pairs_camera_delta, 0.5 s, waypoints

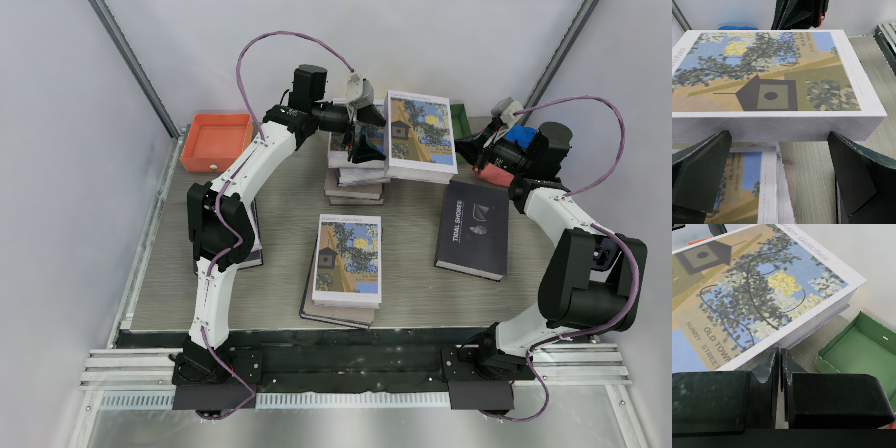R 276 -188 796, -75 -54 39, 66 -67 33, 0. L 103 -197 778, 99 12 12, -6 90 -43, 93. Camera 853, -2 -50 -87

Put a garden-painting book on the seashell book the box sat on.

R: position x=+73 y=+116 z=-26 rotation rx=+2.1 ry=+1.9 rz=+3.5 | L: position x=+149 y=+99 z=-28 rotation rx=+6.8 ry=+7.4 rz=+10.2
